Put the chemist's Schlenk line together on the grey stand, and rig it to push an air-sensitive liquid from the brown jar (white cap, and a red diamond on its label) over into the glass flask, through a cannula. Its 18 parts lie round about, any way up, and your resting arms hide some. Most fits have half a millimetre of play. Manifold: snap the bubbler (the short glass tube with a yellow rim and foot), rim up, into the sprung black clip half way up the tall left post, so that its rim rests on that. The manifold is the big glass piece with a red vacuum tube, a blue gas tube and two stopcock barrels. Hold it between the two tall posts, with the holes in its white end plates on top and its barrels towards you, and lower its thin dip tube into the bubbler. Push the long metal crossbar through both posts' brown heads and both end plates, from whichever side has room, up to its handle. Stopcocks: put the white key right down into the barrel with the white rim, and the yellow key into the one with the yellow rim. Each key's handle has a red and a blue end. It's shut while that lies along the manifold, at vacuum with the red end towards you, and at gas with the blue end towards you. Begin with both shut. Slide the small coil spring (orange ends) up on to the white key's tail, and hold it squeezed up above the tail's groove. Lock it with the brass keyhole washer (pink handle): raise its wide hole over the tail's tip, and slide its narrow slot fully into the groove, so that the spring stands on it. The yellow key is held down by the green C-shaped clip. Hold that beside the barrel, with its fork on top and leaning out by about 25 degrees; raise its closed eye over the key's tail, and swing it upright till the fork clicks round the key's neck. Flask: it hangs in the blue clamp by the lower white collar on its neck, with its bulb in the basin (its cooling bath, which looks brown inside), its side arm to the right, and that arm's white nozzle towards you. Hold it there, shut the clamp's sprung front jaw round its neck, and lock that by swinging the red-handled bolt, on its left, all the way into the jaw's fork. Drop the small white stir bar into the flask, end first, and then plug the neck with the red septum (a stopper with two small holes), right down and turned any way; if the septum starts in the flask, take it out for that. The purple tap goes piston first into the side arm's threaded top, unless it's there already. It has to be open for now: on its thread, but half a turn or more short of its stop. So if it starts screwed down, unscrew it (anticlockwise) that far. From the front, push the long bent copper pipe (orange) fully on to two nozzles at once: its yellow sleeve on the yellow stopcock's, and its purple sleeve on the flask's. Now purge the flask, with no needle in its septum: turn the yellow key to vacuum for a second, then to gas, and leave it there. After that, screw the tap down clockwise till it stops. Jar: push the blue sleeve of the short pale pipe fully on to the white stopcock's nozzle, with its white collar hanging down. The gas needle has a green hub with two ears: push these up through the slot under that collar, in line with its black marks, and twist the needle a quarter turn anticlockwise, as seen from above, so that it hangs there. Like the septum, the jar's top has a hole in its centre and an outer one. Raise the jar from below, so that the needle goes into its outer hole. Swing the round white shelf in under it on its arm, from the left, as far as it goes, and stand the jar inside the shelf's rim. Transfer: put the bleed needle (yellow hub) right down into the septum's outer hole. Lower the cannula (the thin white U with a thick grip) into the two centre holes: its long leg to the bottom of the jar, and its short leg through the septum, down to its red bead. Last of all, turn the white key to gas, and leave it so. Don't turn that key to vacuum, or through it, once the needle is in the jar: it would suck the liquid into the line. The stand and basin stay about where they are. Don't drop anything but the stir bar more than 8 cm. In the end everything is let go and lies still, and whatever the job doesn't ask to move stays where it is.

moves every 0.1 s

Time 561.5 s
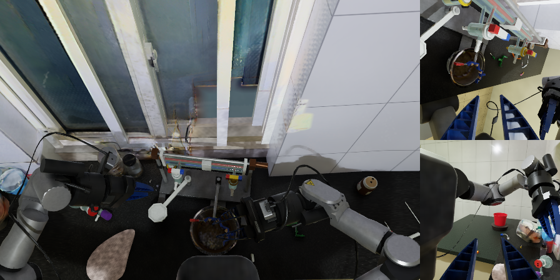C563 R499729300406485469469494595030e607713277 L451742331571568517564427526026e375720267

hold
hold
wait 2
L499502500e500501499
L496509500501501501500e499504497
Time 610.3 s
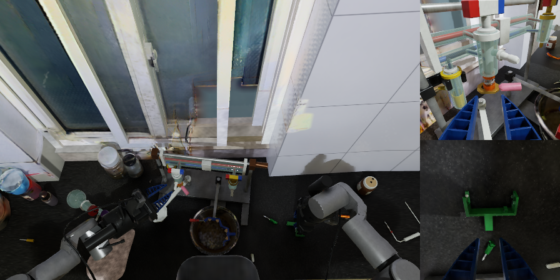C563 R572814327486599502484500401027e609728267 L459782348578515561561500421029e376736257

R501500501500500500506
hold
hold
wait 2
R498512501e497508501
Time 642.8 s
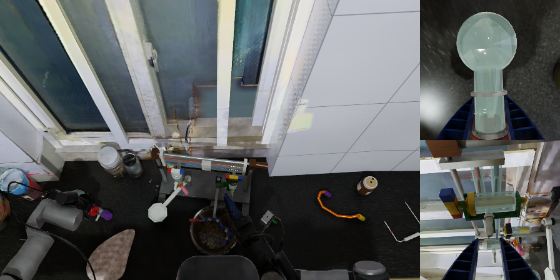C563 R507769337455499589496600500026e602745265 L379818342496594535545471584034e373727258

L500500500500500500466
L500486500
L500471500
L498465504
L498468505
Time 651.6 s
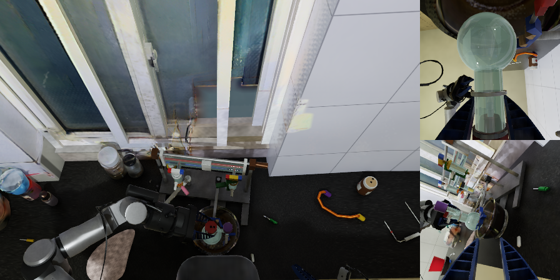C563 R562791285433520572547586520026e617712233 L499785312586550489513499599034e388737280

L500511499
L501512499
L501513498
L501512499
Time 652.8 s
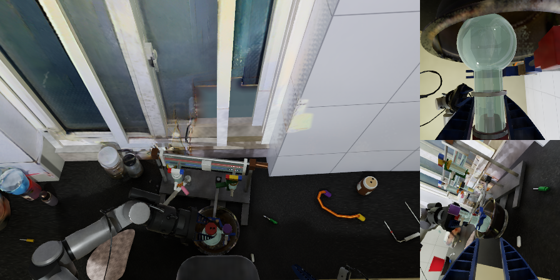C563 R562791285433520572547586520026e617712233 L499795313586550489513499599034e391742280

L501505498
L501504499
L501503501
L501502501
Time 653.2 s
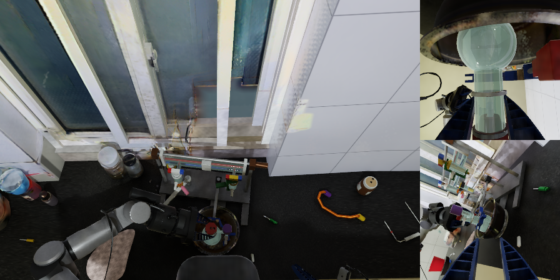C563 R562791285433520572547586520026e617712233 L498797314586551489513500599034e392743280

L502501502
L502501502
L502501502
L502501502
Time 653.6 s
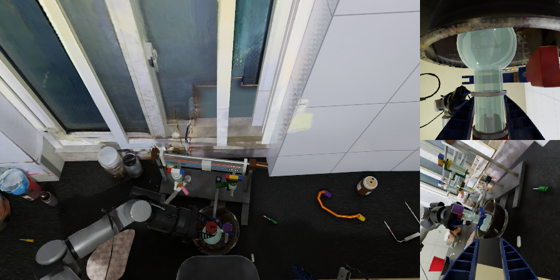C563 R562791285433520572547586520026e617712233 L499797315586551489513500599034e392744280

L502501503
L501501503
L501501503
L502500501
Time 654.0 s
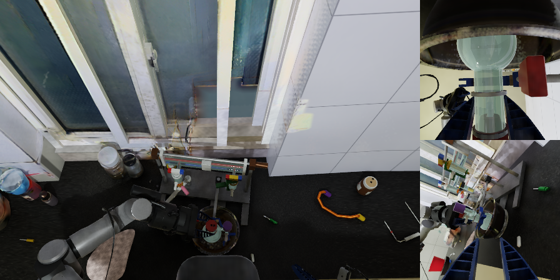C563 R562791285433520572547586520026e617712233 L499798317585551489513500599034e393744281

L502499500
L501499499
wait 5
R500500500500500500474
R500500500500500500474
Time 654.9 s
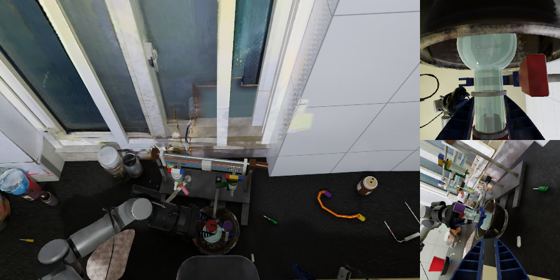C563 R562791285433520572547586520007e617712233 L499798316586551489513500599034e394744281

R500500500500500500487
hold
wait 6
R497500502502498500500e500503501
R488500508507492499500e500510504
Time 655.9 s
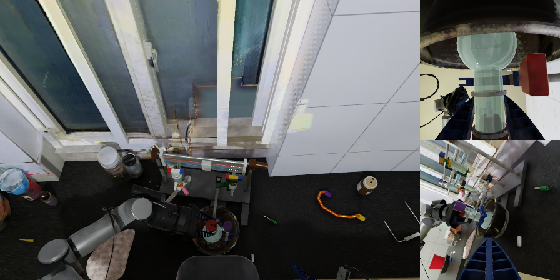C563 R560791285431518570546585524000e617713233 L499798316586550489513500599034e394744281

R477501517513484496500e500519509
R470504524518478493500e499525515
R468507530522475490500e497529522
R469510535523475488500e496529528
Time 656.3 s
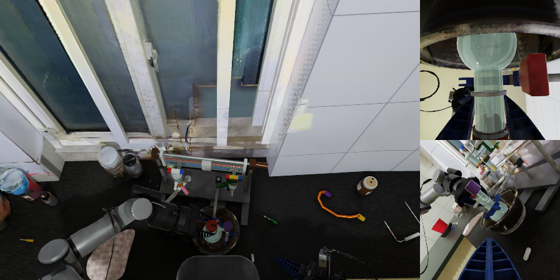C563 R547794292412512547541570559000e616722240 L499798316586550489513500599034e394744281

R473511538523477487500e494526532
R478511538521481487500e493521532
R484509533516486489500e494515527
R491504523510492494500e495509518
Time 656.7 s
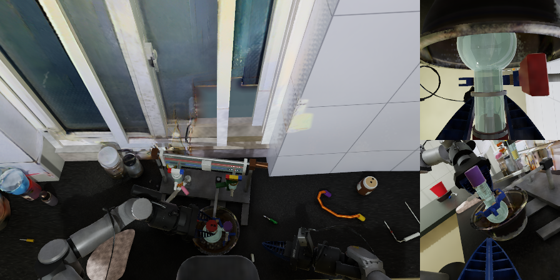C563 R539799303405516528532546583000e613730250 L499798316586550489513500599034e394744281

R497500512504497498500e498504508
R499500503
hold
hold
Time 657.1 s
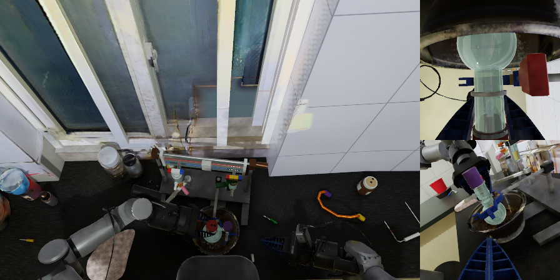C563 R539799306405517526531543585000e613731252 L499798316586550489513500599034e394744281

hold
R495501503502497499500e498503505
R483503509509489495500e495507517
R470504518516481491500e489510533
R464505528521476488500e484509545
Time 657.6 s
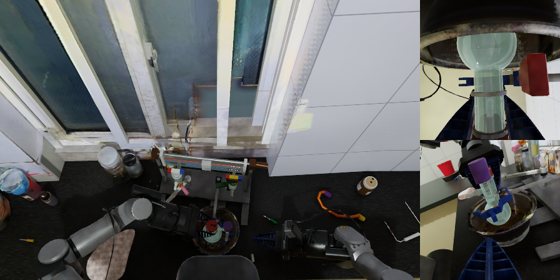C563 R530802309403523509515526595000e609733261 L499798316586550489513500599034e394744281

R465504533523475486500e480505550
R472502533521479487500e481499544
R483499524514487491500e487497529
R493499511506495496500e494498512
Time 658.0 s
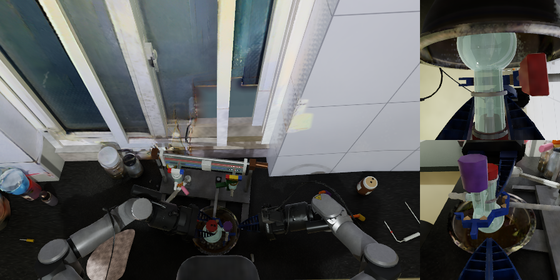C563 R520803319407537493493500600000e603734275 L499798316586550489513500599034e394744281

R499500503
hold
hold
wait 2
L501500502
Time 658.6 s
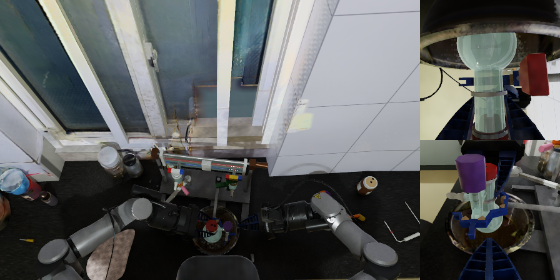C563 R520803320408538493492500600000e602734276 L499798316586550489513500599034e394745281

L501500503
L500501504
L500502505
L500501505
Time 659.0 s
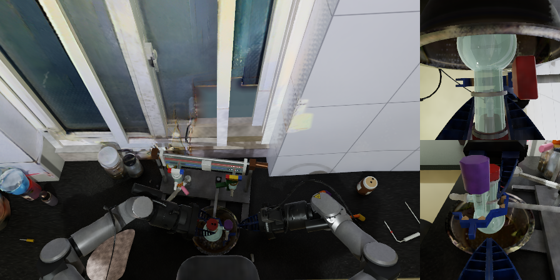C563 R520803320408538493492500600000e602734276 L499798318586550489513500599034e395745282

L501501504
L501501504
L500501504
L500501505
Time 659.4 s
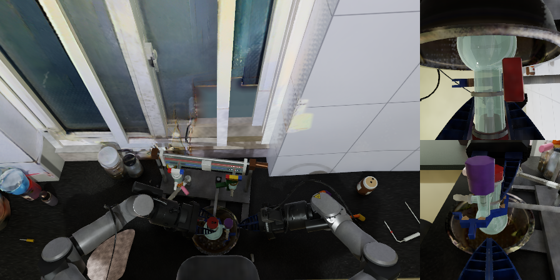C563 R520803320408538493492500600000e602734276 L500798319586550489513500599034e396745283

L500501505
L500501503
hold
hold
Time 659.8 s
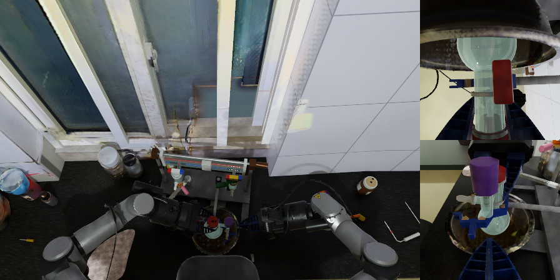C563 R520803320408538493492500600000e602734276 L500799320586550489513500599034e396745283

hold
R492504497
R484507494
R481506489500501500500
R483505488499503500500
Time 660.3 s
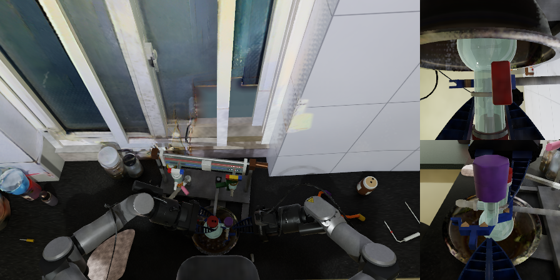C563 R515805318408538495494499600000e603735274 L500799320586550489513500599034e396745283

R489503487499506500500
R494502488499509500500
R495500488499509501500
R494499489500509501500
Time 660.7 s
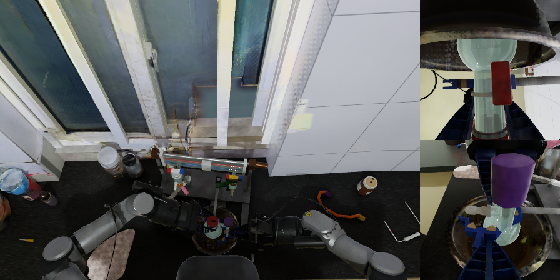C563 R512806314408538504504499600000e606734269 L500799320586550489513500599034e396745283

R493499490500509500500
R493499490499509500500
R492499492499509501500
R492499493499508501500
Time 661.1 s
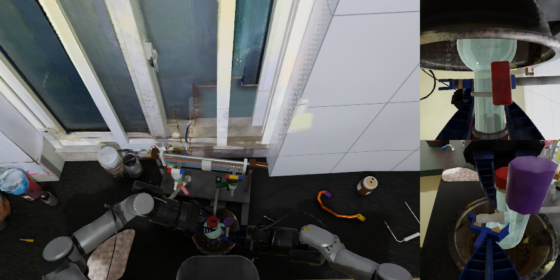C563 R508806311409538518519499598000e609735261 L500799320586550489513500599034e396745283

R491499494499508501500
R491499496500509500500
R490499496500509500500
R489498496499509501500
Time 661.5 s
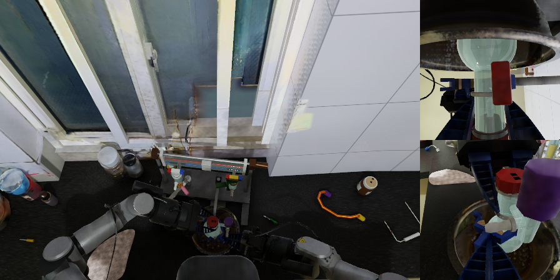C563 R506806310412539528530498595000e610736257 L500799320586550489513500599034e396745283

R492498497499505502500
R493499497499504501500
R494499500500505500500
R492498498500505501500
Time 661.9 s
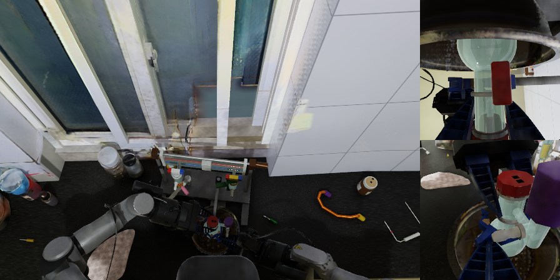C563 R503806310415538536538499592000e609739253 L500799320586550489513500599034e396745283

R495499499500504501500
R495499499499503501500
R495499501499504501500
R494498500500505501500
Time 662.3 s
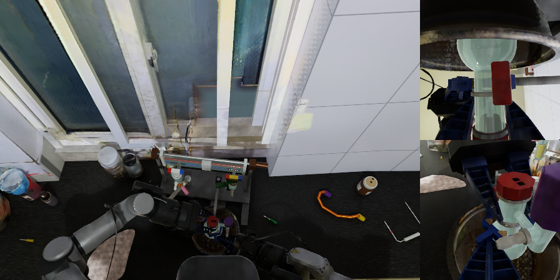C563 R501806310417538541544499590000e608742251 L500799320586550489513500599034e396745283

R495498499500503500500
R497499499
hold
hold
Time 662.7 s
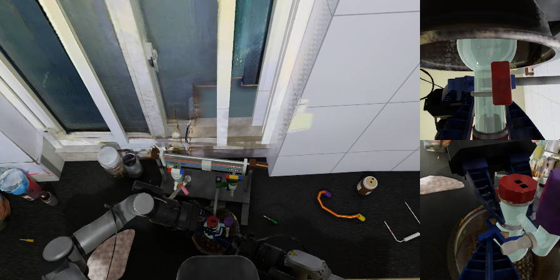C563 R500806310418538542545499589000e607743250 L500799320586550489513500599034e396745283

hold
R498499500499501501500
R496499501500502501500
R495499501
R494499500500502500500
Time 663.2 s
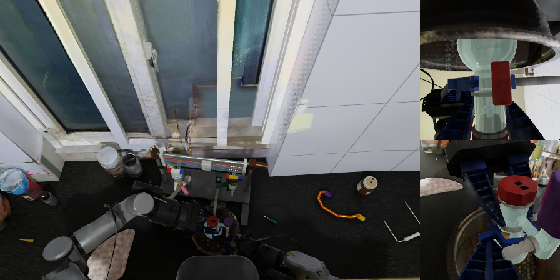C563 R499806311418537543547500588000e607744249 L500799320586550489513500599034e396745283

R494499500500503500500
R494499500
R494499500500502501500
R493499501
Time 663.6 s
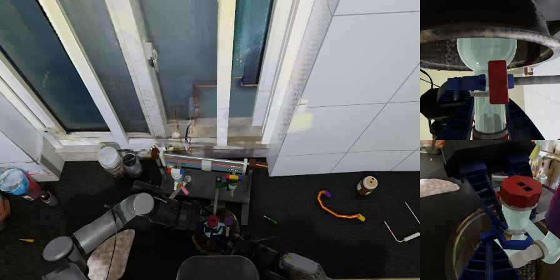C563 R498806311420538547550499586000e606746248 L500798321586550489513499599034e396745283

R500500500500500500500
R500500500
hold
hold
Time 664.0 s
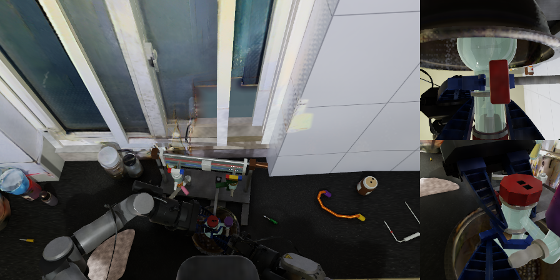C563 R498807311420538546550499587000e605746248 L500798320586550489513500599034e396745283

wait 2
L500500499500499500515
L500500499500499500515
L499500500500500500512
L499501502
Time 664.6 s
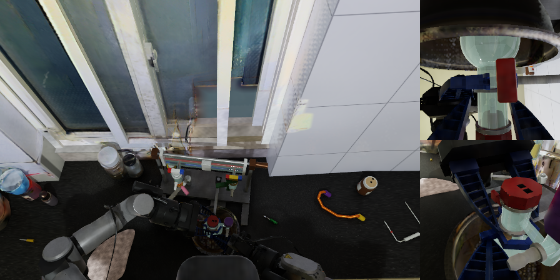C563 R497807311420538546550499587000e605746248 L500798320586550489513500599047e396745283

L500501502
hold
L489494503e493495497
L468482506e481486492
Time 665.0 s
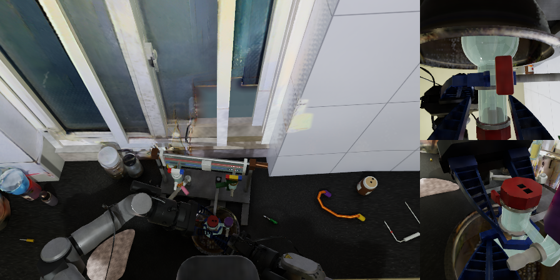C563 R497807311420538546550499587000e605746248 L496796320586550489513500599047e394744282

L463478508e478483490
L480488505e488491494
L496497500
hold
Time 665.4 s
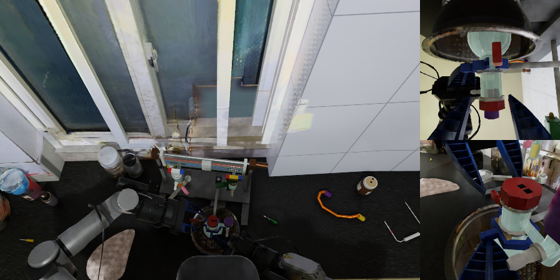C563 R497807311420538546550499587000e605746248 L489792321586550489512500599047e390741280

hold
hold
L500500500500500500460
L500500500500500500460
L500500500500500500466
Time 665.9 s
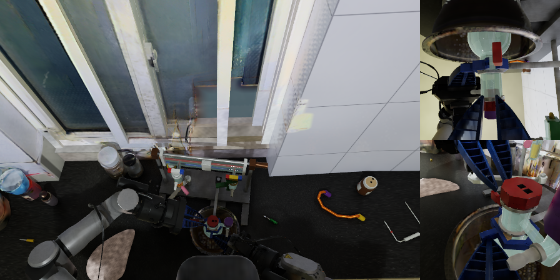C563 R497807311420538546550499587000e605746248 L489792321586550489512500599014e390741280

L500500500500500500486
hold
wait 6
L499500500498499500500e500499500
L497501500491496502500e500496502
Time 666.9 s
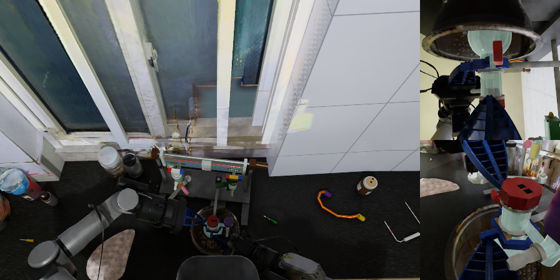C563 R497807311420538546550499587000e605746248 L489792321586550489511503599000e390740280

L494504501483492504500e500492505
L491506503476488505500e500489507
L488507506471485507500e500486508
L485506509469482508500e500484509
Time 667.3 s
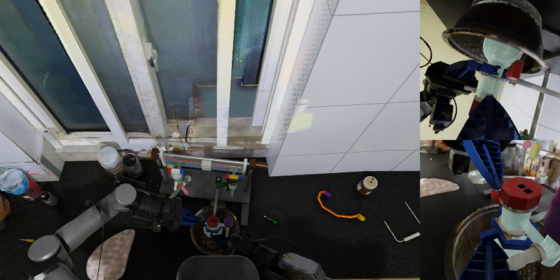C563 R497807311420538546550499587000e605746248 L486794322585550486495535594000e390737283

L483505511469481508500e499483508
L481505514470480508500e500484507
L482503515473481508500e500485506
L483502515478483507500e500487505
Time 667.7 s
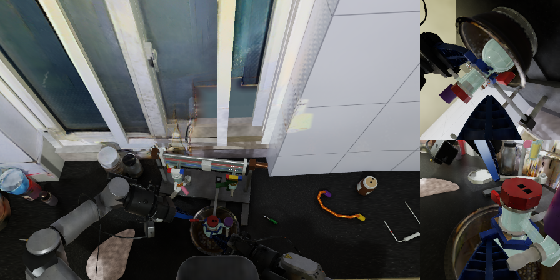C563 R497807311420538546550499587000e605746248 L478795327584552488464572559000e390730286

L486501512483487504500e500490504
L491501508490492502500e500494503
L496500504496497502500e500497501
L498500502
